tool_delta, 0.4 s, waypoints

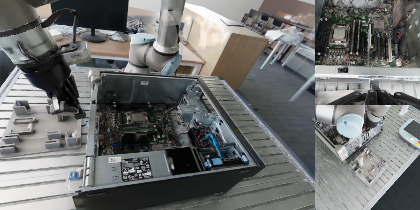R -131 324 294, 33 94 8, 23 0 -97, 0. Camera 505, 14 64 75, 98 -22 0

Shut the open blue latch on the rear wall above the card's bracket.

R496500518500500500501
